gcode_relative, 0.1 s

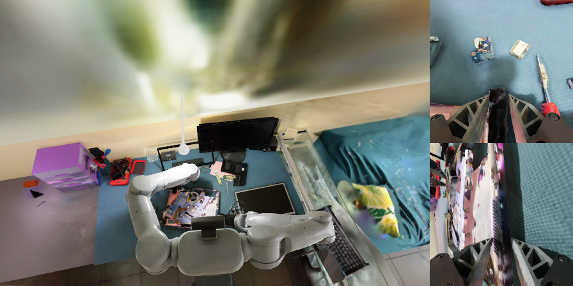R 205 -45 24, 28 70 -66, -19 -64 -75, 22. L 413 234 14, -3 58 -81, 99 -10 -11, 24. Camera -103 -9 1352, 52 -4 -85, -7 -100 0

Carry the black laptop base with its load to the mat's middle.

T1 G91 G1 X1.2 Y-0.4 Z0.1 A0.0 B-0.1 C-0.1 S16.3
T2 G91 G1 X0.0 Y0.0 Z0.0 A0.0 B0.0 C0.0 S0.0
